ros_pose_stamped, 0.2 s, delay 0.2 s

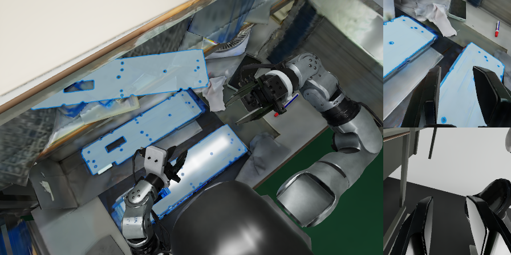R 188 -136 368, 6 100 7, -96 8 -25, 31. L 243 -36 135, 29 -88 -38, -86 -42 30, 32. Camera 118 19 718, 26 -20 -94, -62 -79 0
right_pose: {position: {x: 0.1880, y: -0.1356, z: 0.3683}, orientation: {x: -0.525, y: 0.433, z: 0.429, w: 0.594}}
right_gripper: {position: 0.0309}
left_pose: {position: {x: 0.2433, y: -0.0360, z: 0.1352}, orientation: {x: 0.746, y: -0.368, z: 0.391, w: 0.394}}
left_gripper: {position: 0.0318}

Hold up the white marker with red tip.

right_pose: {position: {x: 0.1879, y: -0.1356, z: 0.3681}, orientation: {x: -0.525, y: 0.434, z: 0.429, w: 0.594}}
right_gripper: {position: 0.0313}
left_pose: {position: {x: 0.2385, y: -0.0385, z: 0.1323}, orientation: {x: 0.745, y: -0.370, z: 0.383, w: 0.401}}
left_gripper: {position: 0.0324}
